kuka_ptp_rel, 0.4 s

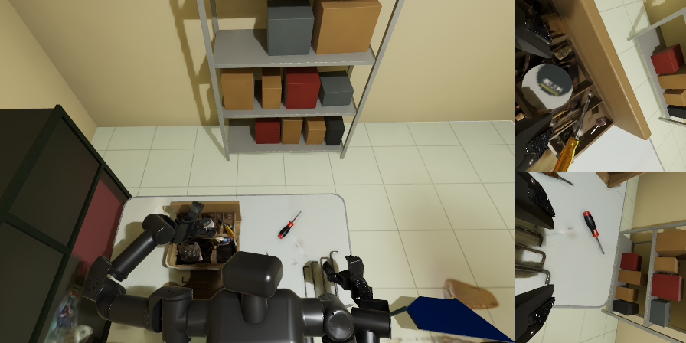R joints 57 -8 -47 -161 -29 48 30, 267 -335 189, 79 20 -58, 25 -97 1, 82. L joints -36 71 -36 -121 92 58 22, 449 247 143, 49 -27 -83, -49 -87 0, 82. Camera -112 -24 1392, 57 2 -82, 0 -100 -2

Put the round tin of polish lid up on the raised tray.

L: PTP_REL {A1 0.19, A2 -0.40, A3 -0.33, A4 0.32, A5 -0.79, A6 -0.22, A7 -0.29}
